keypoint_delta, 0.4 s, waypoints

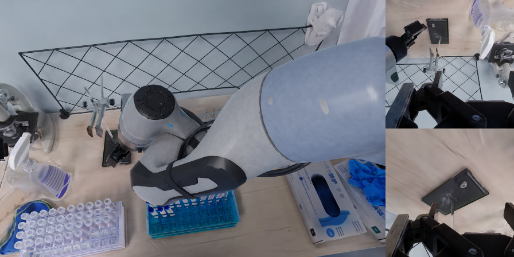R -192 623 341, -37 90 23, -55 -2 -84, 88. L -336 333 173, -7 86 50, -99 0 -14, 88. Camera 735, 0 84 55, 100 0 0

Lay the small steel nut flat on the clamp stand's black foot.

R501498498499499502500501502
